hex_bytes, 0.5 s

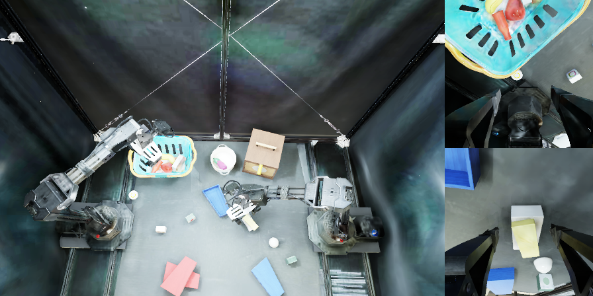R 123 1222 259, 12 97 -21, 84 1 54, 61. L -271 1000 431, -2 100 -4, 74 -1 -67, 62. Camera 1252, 1 90 43, 100 -2 0

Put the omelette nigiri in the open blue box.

7FB804806800800800000800800800800800800011
